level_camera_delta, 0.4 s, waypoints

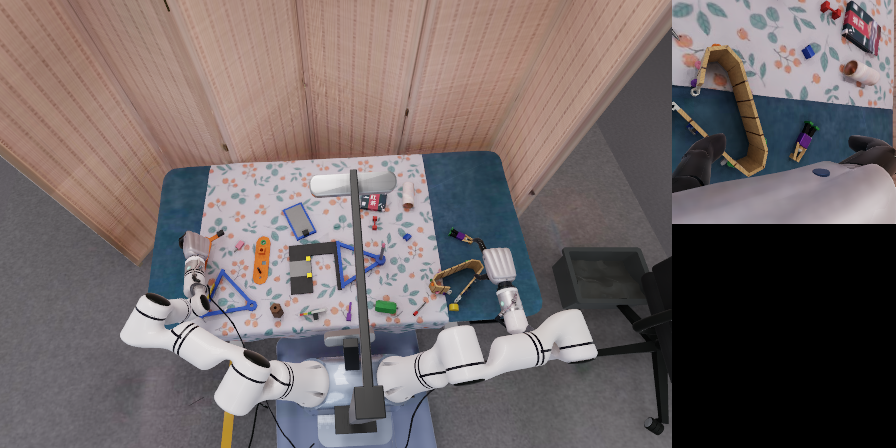R 425 1170 480, -40 79 46, -7 -53 85, 102, tips -12 71 143, -18 159 148, -26 82 95, -39 82 75, -56 86 66. L -506 1225 524, -26 97 3, 9 0 100, 15, tips 14 96 111, 38 118 138, 39 81 90, 54 82 79, 65 87 60. Camera 1359, -2 89 46, 100 2 0

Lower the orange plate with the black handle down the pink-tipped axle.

L547459505500510500485t500500501i500501500
